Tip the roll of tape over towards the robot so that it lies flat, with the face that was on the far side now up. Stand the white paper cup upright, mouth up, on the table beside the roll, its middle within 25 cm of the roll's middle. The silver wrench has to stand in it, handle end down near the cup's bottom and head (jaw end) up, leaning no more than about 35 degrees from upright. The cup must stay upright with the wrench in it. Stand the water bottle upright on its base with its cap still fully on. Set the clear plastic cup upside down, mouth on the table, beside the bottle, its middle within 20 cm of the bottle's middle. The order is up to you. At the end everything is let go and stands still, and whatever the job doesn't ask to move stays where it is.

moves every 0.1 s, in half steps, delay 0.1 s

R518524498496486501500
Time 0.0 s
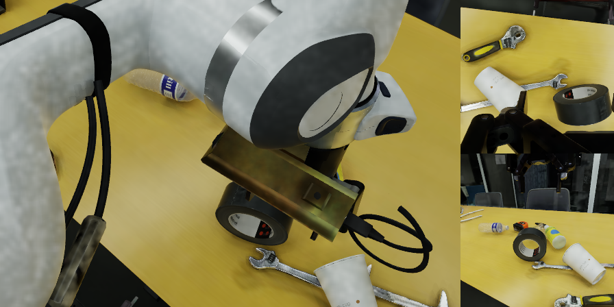C556 R517641317488599488417496556089e438567244

R535548493494472501500
R541554492494470501500
R553566491492464502500
R559570489490460500500
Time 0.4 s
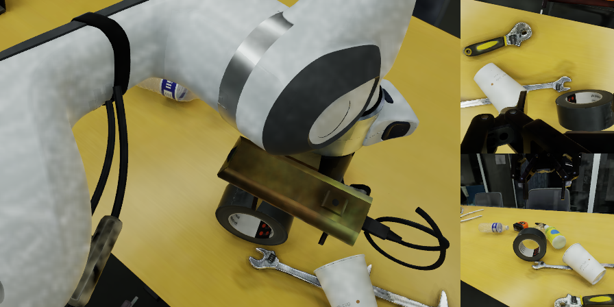C556 R521648316488598484411496546089e441566247

R552560493492464500500
R554564493492460500500
R558566492492456500500
R551556491493462498500
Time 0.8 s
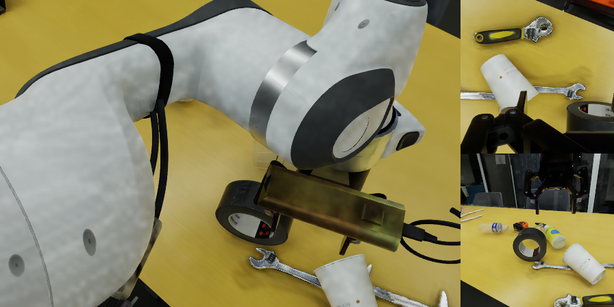C556 R528658315490597478404497529089e447565252

R554562493491460498500
R556566492491458498500
R550556494491462498500
R552560493491462498500
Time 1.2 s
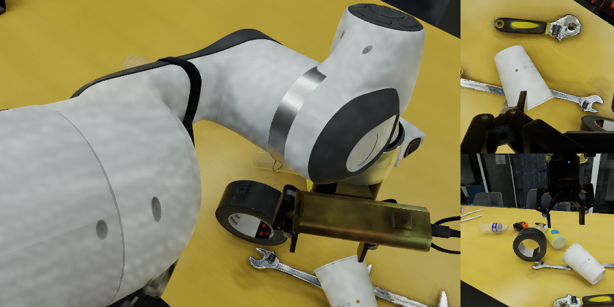C556 R536668313495596472400498509089e453565257

R552558493493462498500
R549556492493462498500
R535540493495472497500
R532532494495476497500
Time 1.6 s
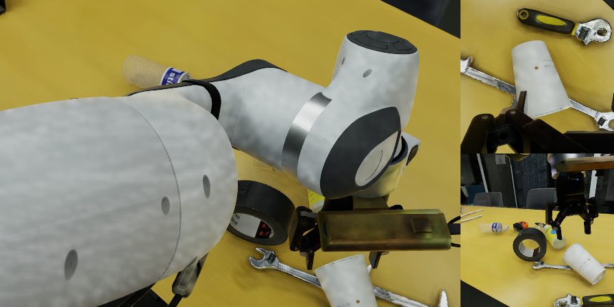C556 R542676313500595468400498494089e457565261

R530526497497478497500
R528524497497480497500
R526524496497482497500
R524522496497484497500
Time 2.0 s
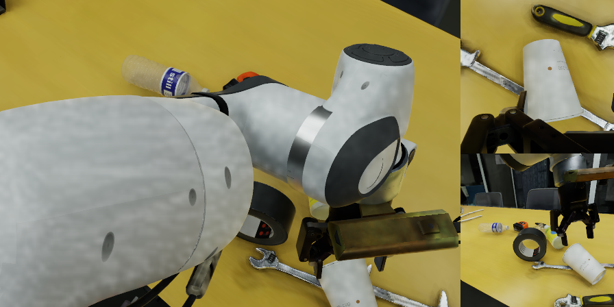C556 R545679312503594467401499487089e459566263

R521520495497484497500
R519518495499484496500
R519516495499486496500
R517514496500486498500
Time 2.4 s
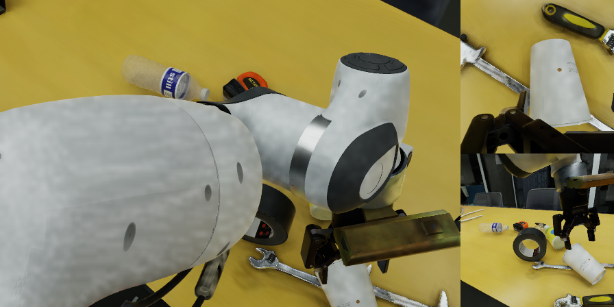C556 R547682312506594466402499480089e460566265

R516510496500490498500
R512506497500492498500
R510502498500494498500
R510500498
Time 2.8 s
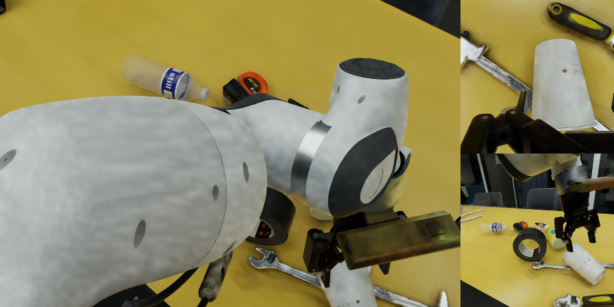C556 R547683312506594466402499479089e461566265

R510500498
R510498498
R508500498
hold
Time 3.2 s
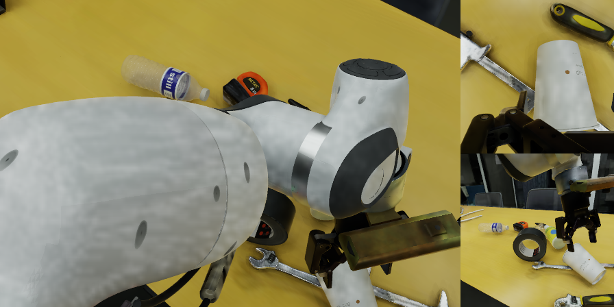C556 R548683312508594466403500477089e461566265

hold
hold
hold
hold
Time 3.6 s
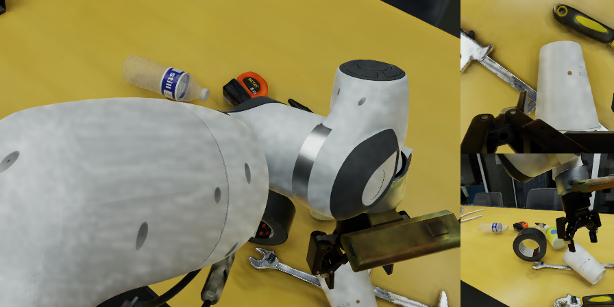C556 R549683312508594466403500476089e461566265

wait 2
R500528494500496500500
R501556487500492500500
R500576484500492500500
R500582484
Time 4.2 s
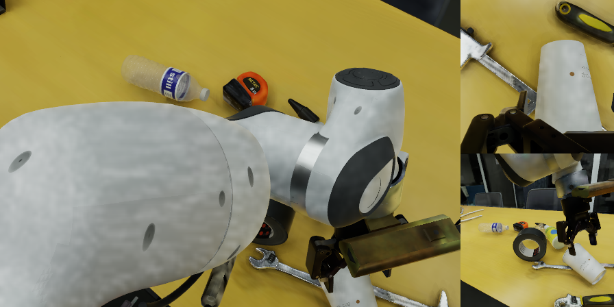C556 R549690310510594467404500473089e462567267

R501558487
R504542491
R506530492
R507518494500502498460
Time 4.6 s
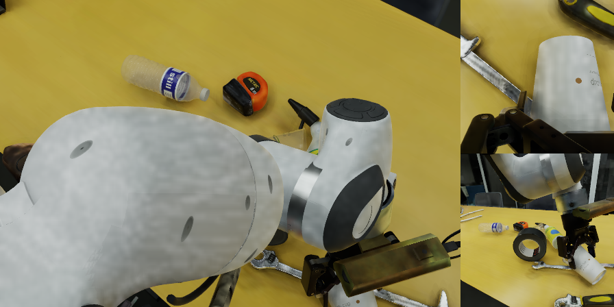C556 R548697309509594467404499471089e465567269

R505510495500502498460
R505504495500504498460
R503502497500504498460
R503502495500504498460
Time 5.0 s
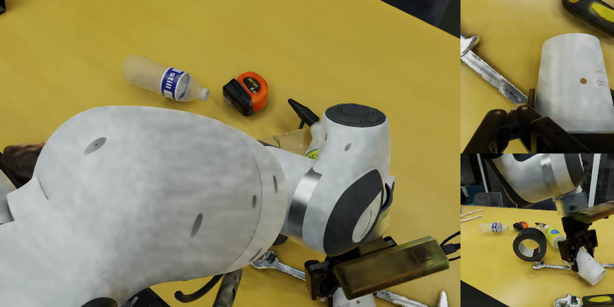C556 R549698309510594466404499470073e466568270

R503502495500504498460
R503502495500504500460
hold
hold
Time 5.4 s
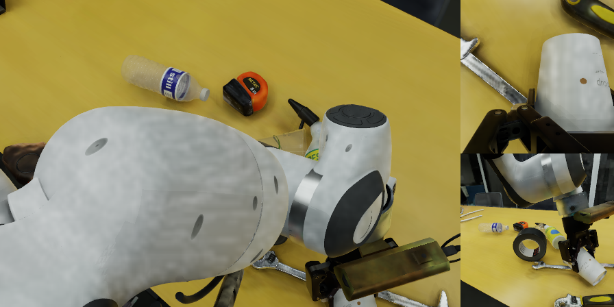C556 R549698308510594466404500472073e466568270

hold
R499502504
R499466504
R499430504
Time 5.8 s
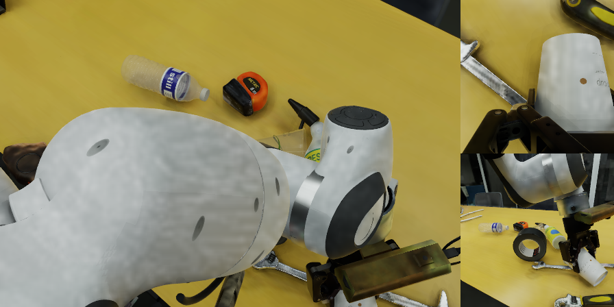C556 R550698309510594466404500472073e465567269

R499432502
R493440498
R488460495
R486474493
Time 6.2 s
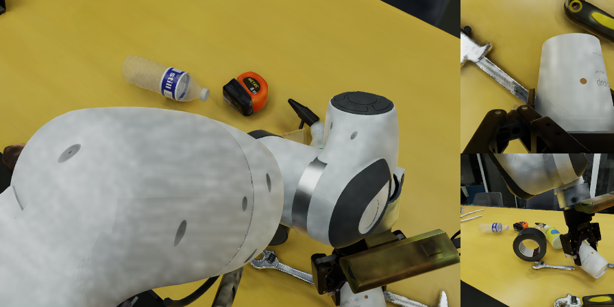C556 R551692309512594467404502473073e464567268

R486482495
R486482495
R489484497
R492486500
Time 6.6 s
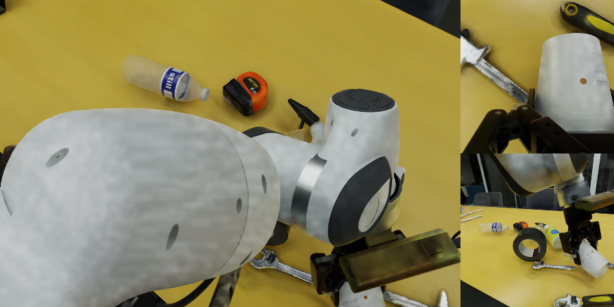C556 R549691308510594466404500472073e463567267

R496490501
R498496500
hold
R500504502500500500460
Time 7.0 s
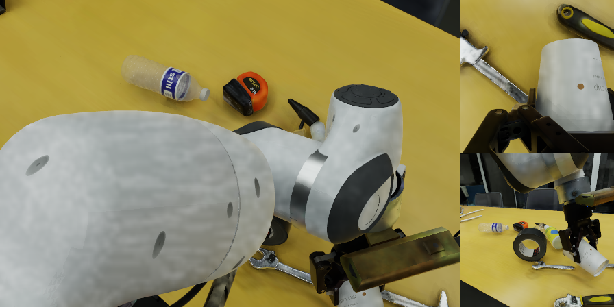C556 R549689308509594466404500472061e462566266

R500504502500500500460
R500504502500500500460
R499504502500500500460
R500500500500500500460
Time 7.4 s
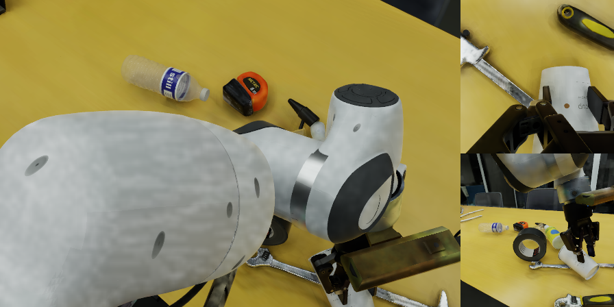C556 R549689309510594466404500472031e462566265

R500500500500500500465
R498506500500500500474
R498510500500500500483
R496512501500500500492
